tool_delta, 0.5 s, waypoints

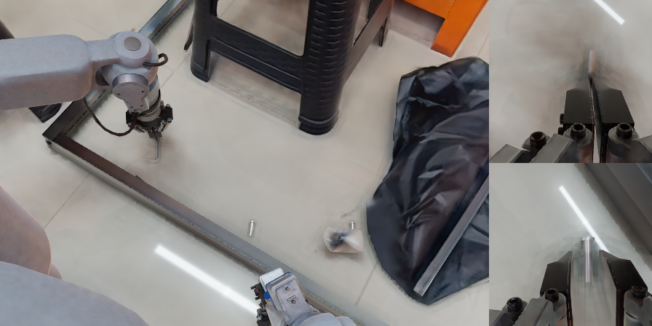R 44 940 181, -20 90 39, 89 0 46, 19. L -191 941 531, -1 100 7, 99 0 14, 3. Camera 951, 0 89 45, 100 0 0

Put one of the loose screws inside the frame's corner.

R497501501500500500481 L500500500500500500497
